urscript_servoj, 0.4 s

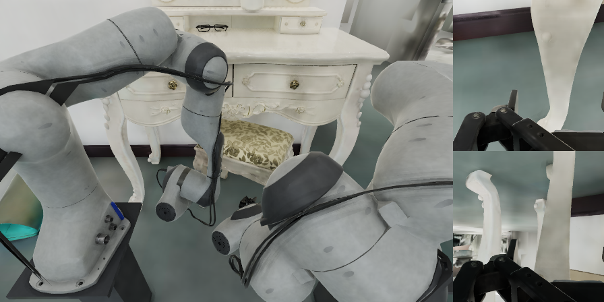R joints -44 -91 148 -121 13 147 135, 254 -137 224, 74 -52 -42, 58 82 0, 87. L joints -50 73 4 -126 150 105 -16, 398 145 204, 86 -20 -48, -23 -97 0, 88. Camera -348 29 952, 79 -1 -61, -1 -100 0
servoj([-0.7647, -1.5969, 2.5771, -2.1160, 0.2273, 2.5595, 2.3616]) # right
rq_move(1) # right
servoj([-0.8732, 1.2780, 0.0744, -2.1983, 2.6096, 1.8338, -0.2793]) # left
rq_move(0) # left

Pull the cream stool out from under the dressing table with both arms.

servoj([-0.8349, -1.5979, 2.5813, -2.1718, 0.1831, 2.6780, 2.3613]) # right
servoj([-0.8979, 1.2713, 0.1237, -2.1439, 2.6249, 1.9087, -0.2821]) # left
